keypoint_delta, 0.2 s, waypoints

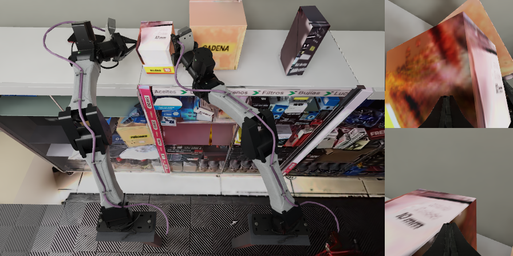R -70 476 698, -55 -27 79, 84 -10 54, 0. L -216 503 700, 75 21 63, 51 -79 -34, 0. Camera 643, 0 84 54, 100 0 0

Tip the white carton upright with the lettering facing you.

R501521508500515505508515509 L498502508494498508494498508
